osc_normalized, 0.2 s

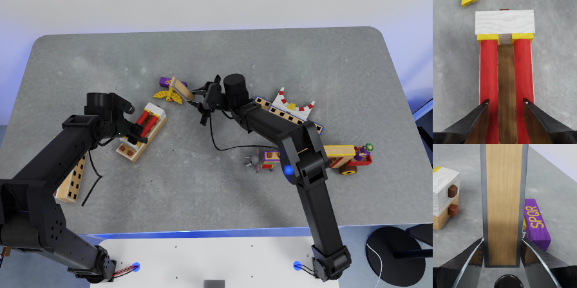R 527 71 67, 37 87 -32, 93 -32 21, 31. L 408 242 74, 44 -27 -86, -53 -85 0, 31. Camera 5 -8 847, 41 0 -91, -1 -100 0

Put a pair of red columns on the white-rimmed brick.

[0.000, 0.000, 0.000, 0.000, 0.000, 0.000, 1.00, 0.000, 0.007, 0.000, -0.003, -0.006, -0.003, -0.61]
